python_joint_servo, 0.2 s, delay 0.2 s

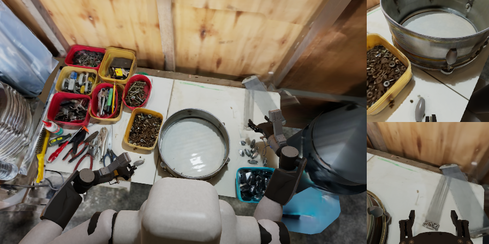R joints -6 14 25 -116 -12 52 50, 468 -320 159, 80 22 -56, 26 -96 -1, 70. L joints 69 58 -29 -125 -23 14 -37, 232 250 58, 34 -54 -77, -85 -53 0, 4. Camera 57 19 1159, 36 1 -93, 5 -100 1
right.servo_j([-0.100, 0.243, 0.437, -2.030, -0.209, 0.900, 0.873])
right.gripper.move(0.070)
left.servo_j([1.201, 1.017, -0.508, -2.182, -0.397, 0.237, -0.652])
left.gripper.move(0.004)

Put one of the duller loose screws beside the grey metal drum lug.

left.servo_j([1.076, 1.064, -0.290, -2.096, -0.358, 0.173, -0.588])
left.gripper.move(0.000)
